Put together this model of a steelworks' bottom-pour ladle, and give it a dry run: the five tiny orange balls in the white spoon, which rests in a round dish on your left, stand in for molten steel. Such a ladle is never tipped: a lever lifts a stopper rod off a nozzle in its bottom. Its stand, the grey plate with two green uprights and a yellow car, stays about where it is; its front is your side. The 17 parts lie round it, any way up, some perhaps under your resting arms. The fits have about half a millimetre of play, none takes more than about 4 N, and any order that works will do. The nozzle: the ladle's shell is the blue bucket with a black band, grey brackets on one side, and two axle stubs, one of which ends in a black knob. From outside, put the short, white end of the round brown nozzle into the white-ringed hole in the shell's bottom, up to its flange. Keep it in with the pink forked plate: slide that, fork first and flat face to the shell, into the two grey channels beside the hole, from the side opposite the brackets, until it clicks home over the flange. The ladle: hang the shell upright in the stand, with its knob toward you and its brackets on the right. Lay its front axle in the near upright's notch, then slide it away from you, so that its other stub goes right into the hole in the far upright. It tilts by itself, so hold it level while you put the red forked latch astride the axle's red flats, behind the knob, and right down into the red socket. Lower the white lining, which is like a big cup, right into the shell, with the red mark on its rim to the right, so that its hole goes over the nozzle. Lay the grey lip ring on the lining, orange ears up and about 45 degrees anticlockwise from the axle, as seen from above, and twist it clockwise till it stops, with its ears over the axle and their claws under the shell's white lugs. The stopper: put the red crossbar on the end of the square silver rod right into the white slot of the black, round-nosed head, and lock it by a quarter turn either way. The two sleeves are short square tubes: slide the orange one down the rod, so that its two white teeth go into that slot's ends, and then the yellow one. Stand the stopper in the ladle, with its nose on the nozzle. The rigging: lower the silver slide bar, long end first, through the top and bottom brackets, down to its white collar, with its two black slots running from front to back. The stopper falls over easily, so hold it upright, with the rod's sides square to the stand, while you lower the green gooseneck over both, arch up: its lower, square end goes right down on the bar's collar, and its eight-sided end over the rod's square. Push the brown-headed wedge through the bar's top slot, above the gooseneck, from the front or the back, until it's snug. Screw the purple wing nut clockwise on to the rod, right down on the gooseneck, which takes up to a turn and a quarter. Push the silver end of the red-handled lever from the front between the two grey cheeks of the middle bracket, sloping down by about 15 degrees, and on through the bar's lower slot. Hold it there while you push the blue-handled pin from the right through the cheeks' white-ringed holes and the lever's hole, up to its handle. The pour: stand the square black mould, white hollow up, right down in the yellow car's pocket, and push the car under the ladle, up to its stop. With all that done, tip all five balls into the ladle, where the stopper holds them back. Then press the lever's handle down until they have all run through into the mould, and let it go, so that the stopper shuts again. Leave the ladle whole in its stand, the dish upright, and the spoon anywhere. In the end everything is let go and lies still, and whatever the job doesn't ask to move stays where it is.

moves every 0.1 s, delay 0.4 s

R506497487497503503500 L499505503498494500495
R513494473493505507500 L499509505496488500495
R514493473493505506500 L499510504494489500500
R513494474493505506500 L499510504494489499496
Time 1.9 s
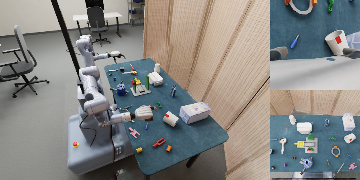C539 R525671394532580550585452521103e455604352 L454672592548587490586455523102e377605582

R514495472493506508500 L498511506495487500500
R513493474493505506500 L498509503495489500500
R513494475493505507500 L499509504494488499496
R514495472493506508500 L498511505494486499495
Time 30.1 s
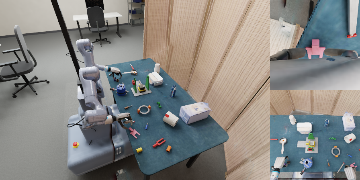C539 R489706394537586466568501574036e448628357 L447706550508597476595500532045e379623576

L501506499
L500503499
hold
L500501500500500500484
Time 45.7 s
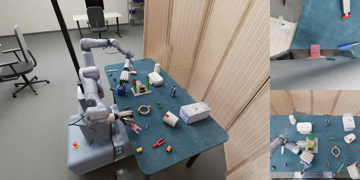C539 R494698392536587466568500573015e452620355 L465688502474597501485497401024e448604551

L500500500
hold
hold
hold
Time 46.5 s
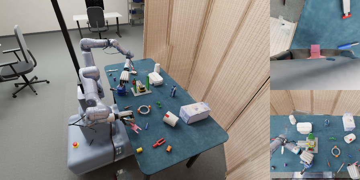C539 R494698392536587466568500573015e452620355 L465689502474597501485497401024e448605551

hold
hold
hold
L500500499
L500501499
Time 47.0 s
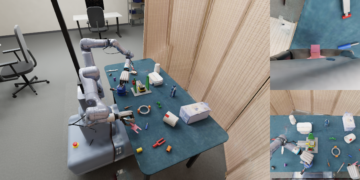C539 R494698392536587466568500573015e452620355 L465689502474596501485497401024e448605550

hold
L500502500
L500503500
L500503500
L500503500
L500502500
L499502500
L499502500
L499502500
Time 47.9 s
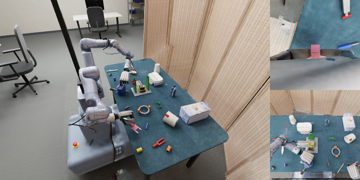C539 R494698392536587466568500573015e452620355 L465689501474597501485498401024e448605550

L500502500
L500502500
L499502500
hold
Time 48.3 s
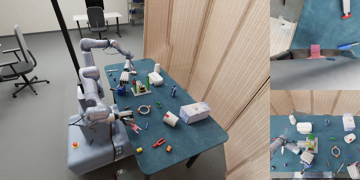C539 R494698392536587466568500573015e452620355 L465690501474597502485498401024e448606550

hold
hold
hold
L499500500500500500514
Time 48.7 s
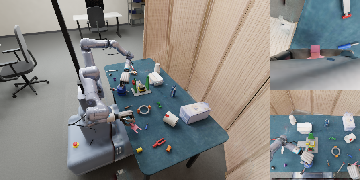C539 R494698392536587466568500573015e452620355 L465691501474597502485498401024e448607550

L499500501500500500507
L500500501501500500506
hold
L500500501500500500511
L500500501500500500511
L500500500500500500506
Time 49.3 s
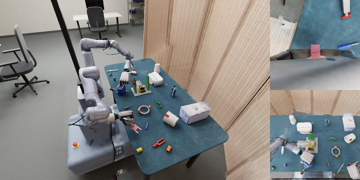C539 R494698392536587466568500573015e452620355 L465691501474597501485497401024e448607550

hold
hold
hold
L502492500
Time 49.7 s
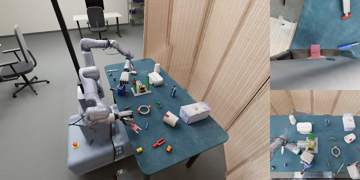C539 R494698392536587466568500573015e452620355 L465691502474597501485497401028e448606550

L504484500
L508476500500497500500
L509472501499493501500
L507483504498487502500
L504494506498483502500
L501500508498482503500
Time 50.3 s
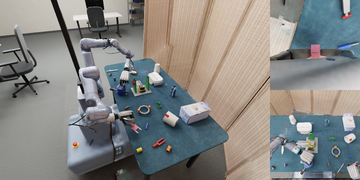C539 R494698392536587466568500573015e452620355 L466687502473596502486498401028e448603551

L502500508498482503500
L502501507498481503500
L502500507498481504500
L502500507497481504500
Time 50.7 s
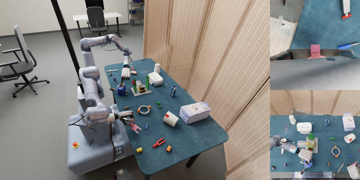C539 R494698392536587466568500573015e452620355 L467682504471596496504497400029e445595556

L502501507497481503500
L501501507498481503500
L502501507498481503500
L502501507498481503500
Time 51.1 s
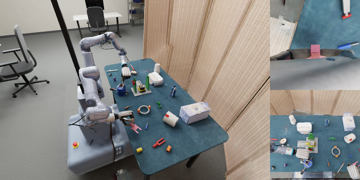C539 R494698392536587466568500573015e452620355 L467683508469594486530495405029e439592564

L502502507498481503500
L502502507497481504500
L502502507497481504500
L502502508498481503500
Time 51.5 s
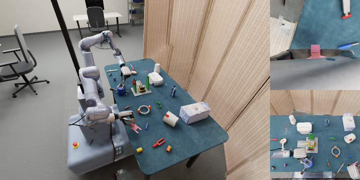C539 R494698392536587466568500573015e452620355 L467684511470592475553495416029e432591570

L502502507498481503500
L502503507497481504500
L501503507497481504500e476512512
L501504507497482503500e478513510
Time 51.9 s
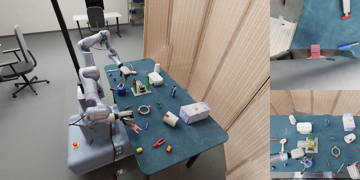C539 R494698392536587466568500573015e452620355 L467685514474590466573496432029e425592576

L501504505497484503500
L502503503498487502500
L502502503497488502500
L502503504497487502500
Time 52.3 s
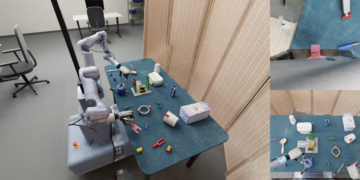C539 R494698392536587466568500573015e452620355 L467687517481589458590498456029e416596580

L502504505498487501500
L502501502498492501500
L502500501499497500500
L502499501
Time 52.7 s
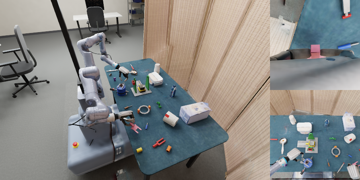C539 R494698392536587466568500573015e452620355 L467689519485587454595500469029e412600581

L502499501
L502499501
L502499501
hold
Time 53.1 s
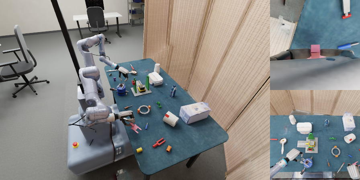C539 R494698392536587466568500573015e452620355 L467690519488587451597501478029e410603582

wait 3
L500506497
L500510494
L500510495
L500508496
L500508497
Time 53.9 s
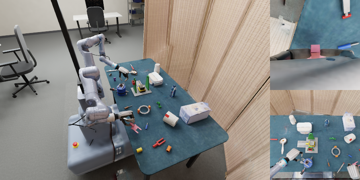C539 R494698392536587466568500573015e452620355 L468690519489587451598500478029e410603581

L499508497
L499507498
L499507498
L499506498
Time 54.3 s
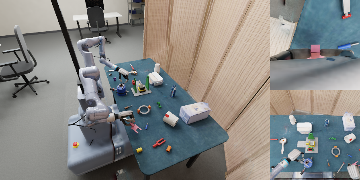C539 R494698392536587466568500573015e452620355 L468693517489587451598500478029e411608581

L499504499
L499502500
L500501502500500500489
L500501502500500500489
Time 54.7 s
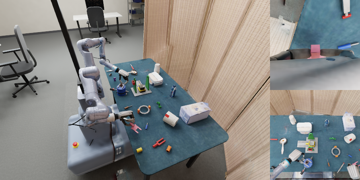C539 R494698392536587466568500573015e452620355 L468696516489587451598500478029e411610580

hold
hold
hold
hold
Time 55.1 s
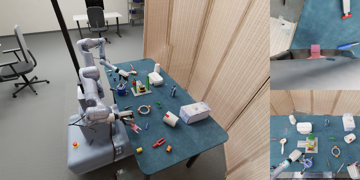C539 R494698392536587466568500573015e452620355 L468696515489586451598500478028e411611580

L499500500500500500494
L499500500500500500494
hold
hold
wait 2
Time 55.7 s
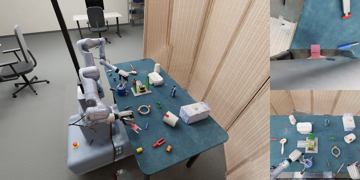C539 R494698392536587466568500573015e452620355 L468697516489586451598500478021e411611580

L500500500500500500484
L500500500500500500484
L500500500500500500486
L500500500500500500486
L500500500500500500486
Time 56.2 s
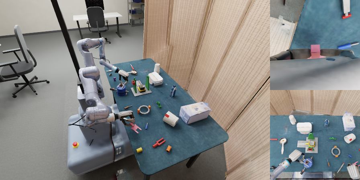C539 R494698392536587466568500573015e452620355 L467697516489587451598500478020e411611580

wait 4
R495498509500492500491
R490497519500485500491
R488497523500481500491
R488497523500481500491
R488497523499481499491
R488497524500481500491
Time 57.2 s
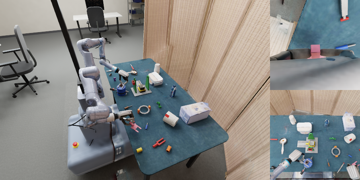C539 R493697395539587469563500578015e453619355 L467697516489587451598500478020e411611580

R488497523500481500491
R488496522500481500491
R487497523500481500491
R488497523499481500491
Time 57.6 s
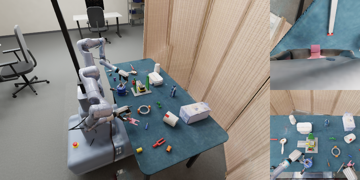C539 R488696404546587480540500592015e457616356 L467697516489587451598500478020e411611580

R488497523499480500491
R488497523500480500491
R488497523500481500491
R488497523500481500491
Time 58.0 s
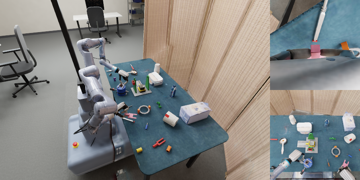C539 R483694414550586493514499599015e464613358 L467697516489587451598500478020e411611580

R488497523500481500491
R488497523499481500491
R488497523499481500491
R487497523500481500491
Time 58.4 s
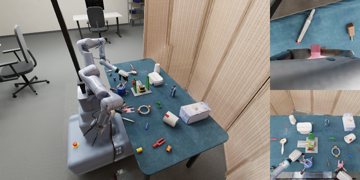C539 R478693423550586507486499599015e472610363 L467697516489587451598500478020e411611580

R487498523500481500491
R488498523500481500491
R488497523500481499491
R487497523500481499491
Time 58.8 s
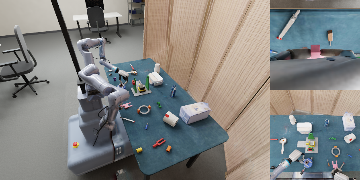C539 R473691433546587520460500592015e480607371 L467697516489587451598500478020e411611580

R487498524500481500491
R488498525500481500491
R488497525500481499491
R488497525500481499491
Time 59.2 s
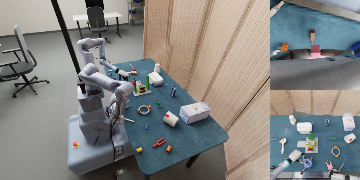C539 R468690442539586531437500578015e487604381 L467697516489587451598500478020e411611580

R488498526500480500491
R489498526500481500491
R493498516501488499491
R494498514501490499491
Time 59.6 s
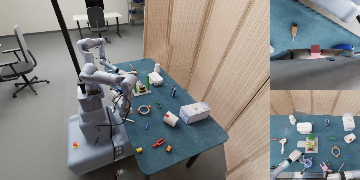C539 R463689452529587540419500558015e492602394 L467697516489587451598500478020e411611580

R492500515500489500491
R493498517500489500491
R494499510500493500491
R498500509501496500491
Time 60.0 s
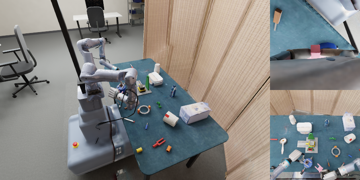C539 R459689460520587545408501539015e495601406 L467697516489587451598500478020e411611580

R499503508
R500502509
R500502508500499500491
R501503508
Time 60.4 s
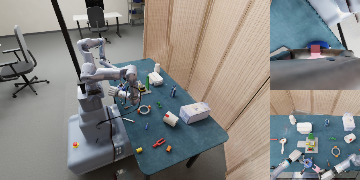C539 R457688465515587547404501528015e495601413 L467697516489587451598500478020e411611580

R500503508500498500491
R500502505
R500500503
hold
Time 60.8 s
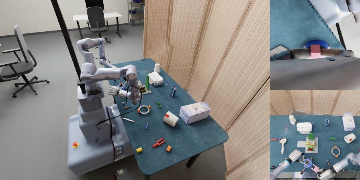C539 R457689468514587548404501526015e495602416 L467697516489587451598500478020e411611580

hold
hold
hold
hold
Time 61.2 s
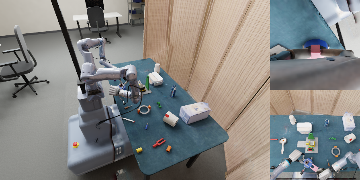C539 R457690470514587548403501525015e495603417 L467697516489587451598500478020e411611580

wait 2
R501500503501501502491
R502500506501501505491
R502500505501501504491
R501500503502500503491
R501500501501500504491
R500500501500500501491
R500500502499500497491
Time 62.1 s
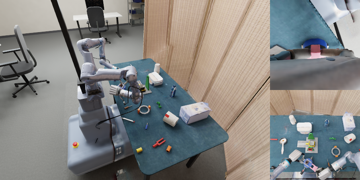C539 R457690471510587548403497526015e495605417 L467697516489587451598500478020e411611580

R501500502498500492491
R502500502497501489491
R502500501497501491491
R502500502498500494491
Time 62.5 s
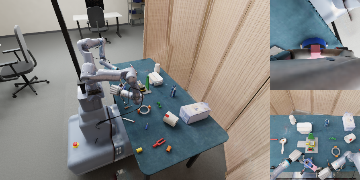C539 R457690472508587549403495526015e494607418 L467697516489587451598500478020e411611580

R503501502500500499491
R503500503502501503491
R502500503503500507491
R502499503503500510491
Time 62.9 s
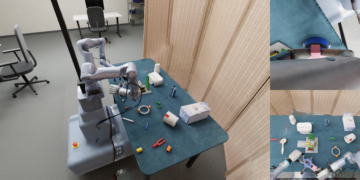C539 R457690473518587546404507526015e495600419 L467697516489587451598500478020e411611580

R502499504502500504491
R501499505501500496491
R500500500500500500491
R500500500500500500491
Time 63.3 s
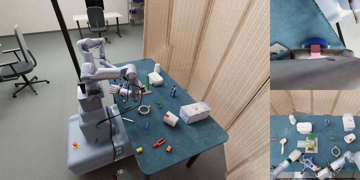C539 R458691473512587547403500525015e495603419 L468697516489587451598500478020e411611580

hold
hold
R503499501500501496491
R504499501499502492491
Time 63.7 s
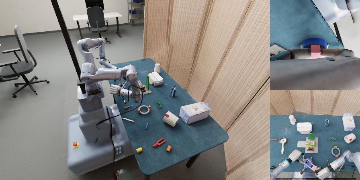C539 R457691473511587547403499524015e494605419 L468697516489587451598500478020e411611580

R503499502498502493491
R503500503498501495491
R503500504500501499491
R500500500500500500491
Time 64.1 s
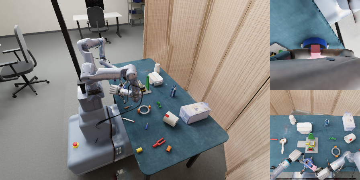C539 R457691473514587547403503525015e495603419 L468697516489587451598500478020e411611580

hold
hold
hold
hold
